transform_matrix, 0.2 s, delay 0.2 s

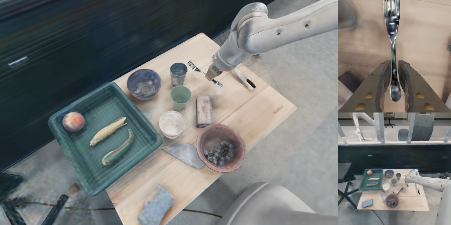R 603 -193 54, 26 2 -97, 8 -100 0, 11. Camera 369 239 617, 34 -30 -89, -65 -76 0
matrix: 0.964 0.078 0.255 0.603 0.077 -0.997 0.018 -0.193 0.256 0.002 -0.967 0.054; gripper: 0.011

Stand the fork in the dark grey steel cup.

matrix: 0.963 0.075 0.259 0.604 0.073 -0.997 0.018 -0.193 0.260 0.002 -0.966 0.057; gripper: 0.000
